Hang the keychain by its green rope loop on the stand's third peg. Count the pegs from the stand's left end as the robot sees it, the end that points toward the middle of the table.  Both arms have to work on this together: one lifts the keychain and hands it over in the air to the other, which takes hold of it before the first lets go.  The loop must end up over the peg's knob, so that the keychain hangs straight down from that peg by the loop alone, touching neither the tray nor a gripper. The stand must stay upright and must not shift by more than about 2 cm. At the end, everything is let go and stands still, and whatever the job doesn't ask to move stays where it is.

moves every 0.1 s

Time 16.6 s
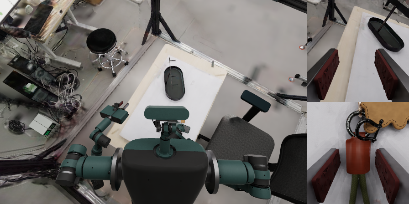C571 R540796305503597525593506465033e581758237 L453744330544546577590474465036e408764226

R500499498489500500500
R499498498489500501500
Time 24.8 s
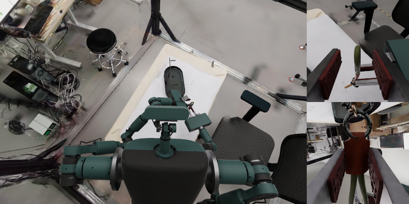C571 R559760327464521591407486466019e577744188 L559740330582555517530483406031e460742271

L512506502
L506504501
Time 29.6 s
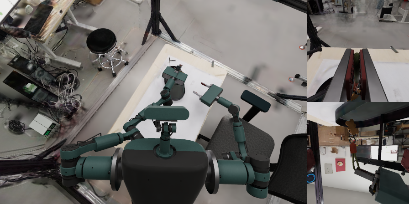C571 R578765368429529564433499426086e629758249 L546744400542530586590502456005e467726283

L498497489498495503497
L498497487497494503497
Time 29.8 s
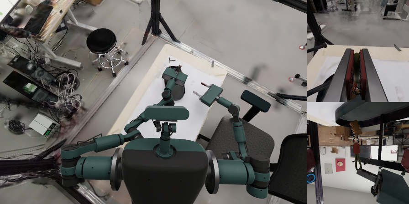C571 R578765368429529564433499426086e629758249 L545744398538533587591503459005e469726281

L498496488497494504497
L499498493499496502497
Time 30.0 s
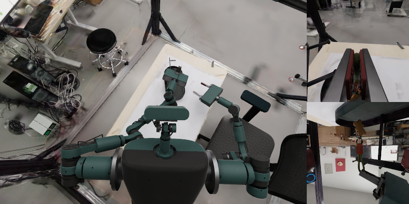C571 R578765368429529564433499426086e629758249 L545742396533535588593504463005e471725279

L500500498
hold
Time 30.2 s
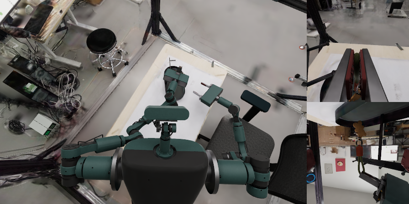C571 R578765368429529564433499426086e629758249 L545742395533534588593504463005e471725279

hold
hold
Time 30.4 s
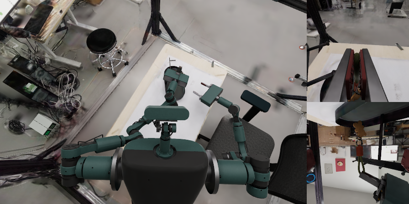C571 R578765368429529564433499426086e629758249 L545742395533534588593504463005e471725279

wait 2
L498501500
L496502500
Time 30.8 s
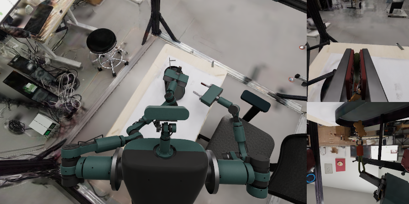C571 R578765368429529564433499426086e629758249 L544742395533534588593505463005e471725278

L493504501
L490506502
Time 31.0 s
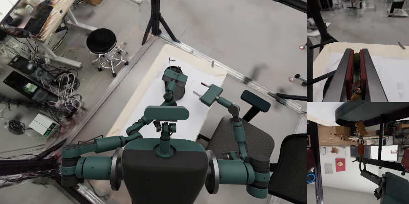C571 R578765368429529564433499426086e629758249 L543743396533534588593505464005e470727278

L492505501
L495503501
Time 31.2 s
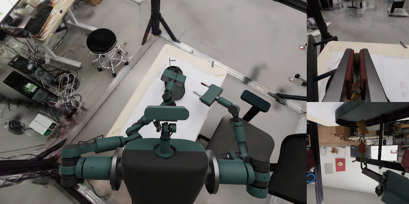C571 R578765368429529564433499426086e629758249 L541744396533534588593505464005e469728277

L498501501e494504504
Le495503504
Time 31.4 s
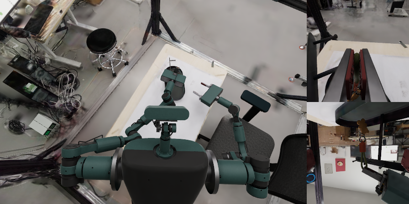C571 R578765368429529564433499426086e629758249 L541745396533535588593505463005e469729278

hold
hold
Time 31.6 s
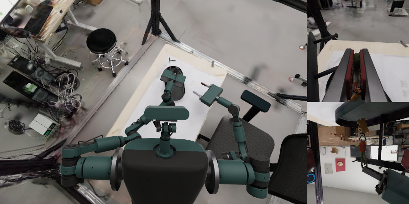C571 R578765368429529564433499426086e629758249 L540745396533535588593505463005e468729278

hold
hold
L499499500
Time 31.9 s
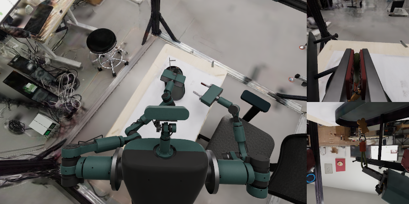C571 R578765368429529564433499426086e629758249 L540745396533535588593505464005e468729278

L499497501
L497497502
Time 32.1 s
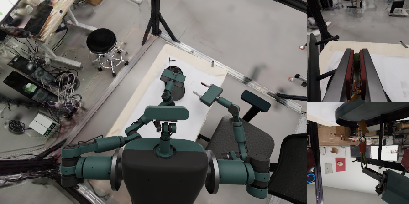C571 R578765368429529564433499426086e629758249 L540744396533534588593505463005e468729278

L494498502
L491499502
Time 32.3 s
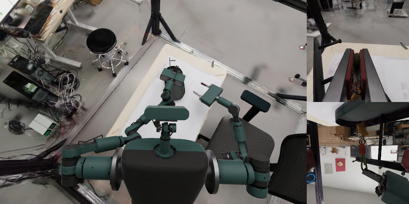C571 R578765368429529564433499426086e629758249 L539743397533534588593505463005e468729278

L490500503
L492502501
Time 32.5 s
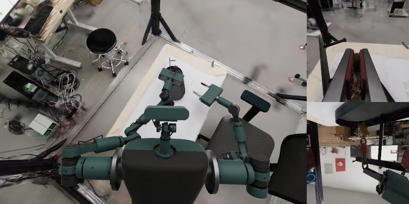C571 R578765368429529564433499426086e629758249 L537743397533534588593505463005e467730278

L493502500
L497501500
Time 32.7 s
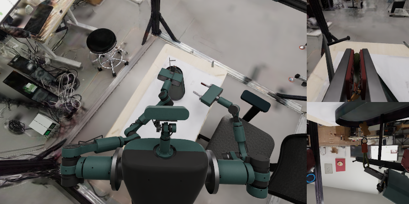C571 R578765368429529564433499426086e629758249 L536744398533534588593505464005e467731277

hold
Le496502503
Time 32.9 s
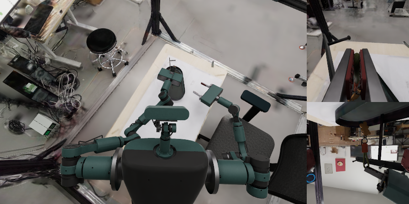C571 R578765368429529564433499426086e629758249 L536744397533534588593505464005e467731277

Le496502503
hold
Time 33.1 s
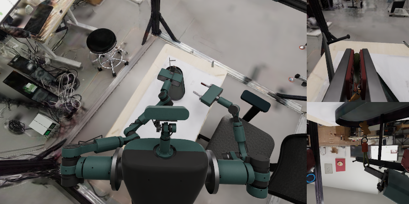C571 R578765368429529564433499426086e629758249 L535744397533534588593505464005e466732278

hold
hold
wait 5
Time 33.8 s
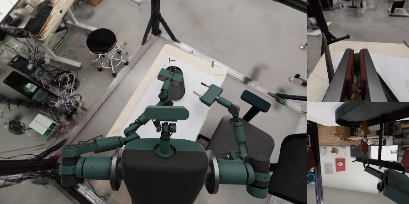C571 R578765368429529564433499426086e629758249 L536744397533535588593505463005e466732278

L500500500500500500514
L500500500500500500514
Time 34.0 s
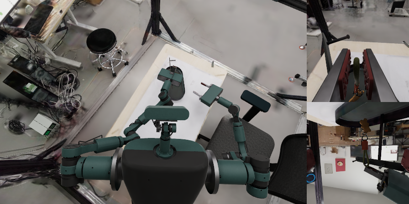C571 R578765368429529564433499426086e629758249 L536744397533534588593505463015e466732278

L500500500500500500506
hold
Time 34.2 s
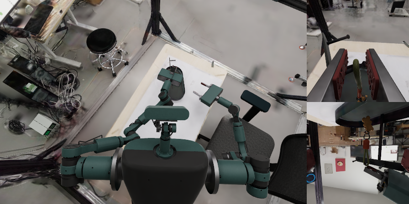C571 R578765368429529564433499426086e629758249 L536744397533534588593505463018e466732278

hold
hold
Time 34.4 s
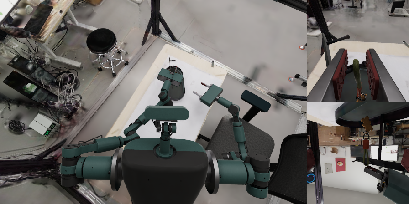C571 R578765368429529564433499426086e629758249 L536744397533534588593505463018e466732278

L499497497
L498494494
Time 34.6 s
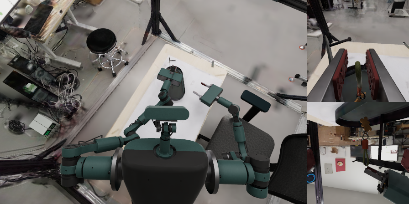C571 R578765368429529564433499426086e629758249 L535743397533534588593505464018e466732277

L496489488
L495485483
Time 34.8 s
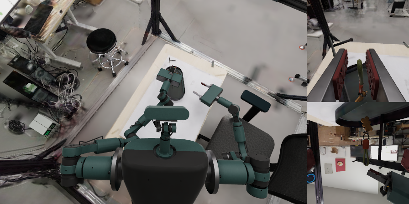C571 R578765368429529564433499426086e629758249 L534740394532534588593506464018e467734274

L495478476
L495476471
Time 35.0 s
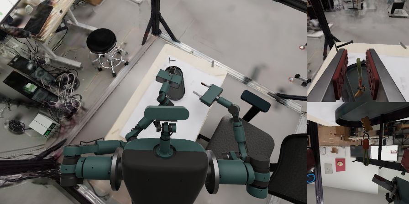C571 R578765368429529564433499426086e629758249 L532734389532534588593506464018e468735270

L496478472e497510488
L496481476e493510495
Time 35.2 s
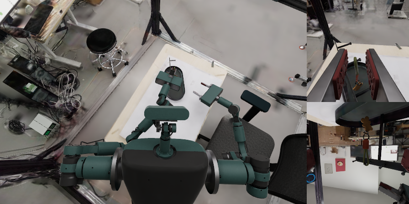C571 R578765368429529564433499426086e629758249 L532729383533534588593505464018e468737267

L498486483
L498493490
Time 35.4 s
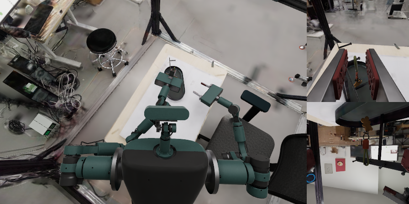C571 R578765368429529564433499426086e629758249 L531726380533534588593505464018e467738266

L499496496
Le496501504
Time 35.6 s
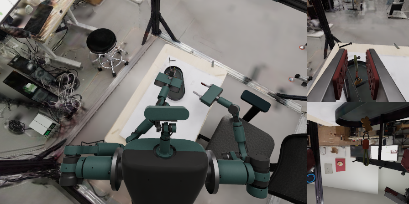C571 R578765368429529564433499426086e629758249 L531726379533534588593504464018e467738266

Le496501504
hold
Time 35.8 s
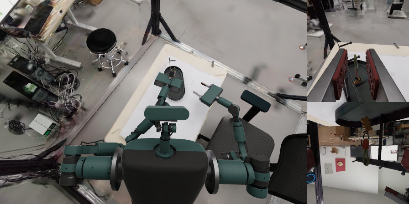C571 R578765368429529564433499426086e629758249 L531726379533534588593504464018e467739266

hold
hold
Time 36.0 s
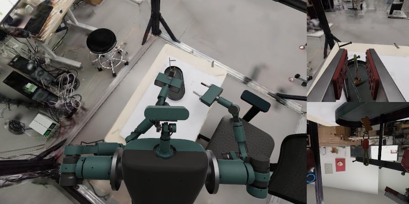C571 R578765368429529564433499426086e629758249 L531726379533534588593504464018e467739266

hold
hold
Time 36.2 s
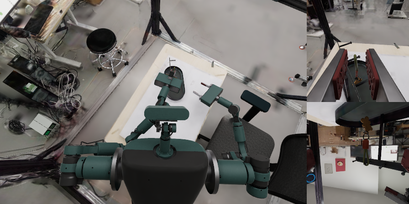C571 R578765368429529564433499426086e629758249 L531726379533534588593504464018e467739266

hold
hold
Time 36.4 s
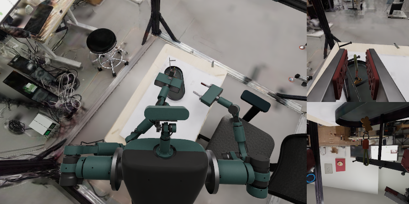C571 R578765368429529564433499426086e629758249 L531726379533534588593504464018e467739266

hold
hold
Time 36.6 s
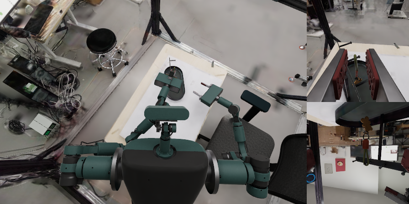C571 R578765368429529564433499426086e629758249 L531726379533534588593504464018e467739266

hold
hold
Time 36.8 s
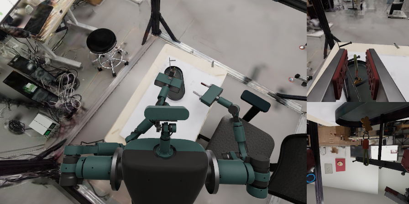C571 R578765368429529564433499426086e629758249 L531726379533534588593504464018e467739266

hold
hold
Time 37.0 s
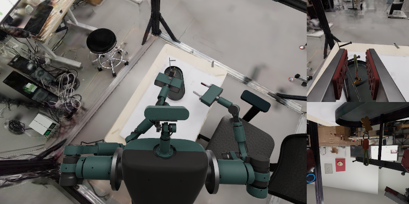C571 R578765368429529564433499426086e629758249 L531726379533534588593504464018e467739266

done
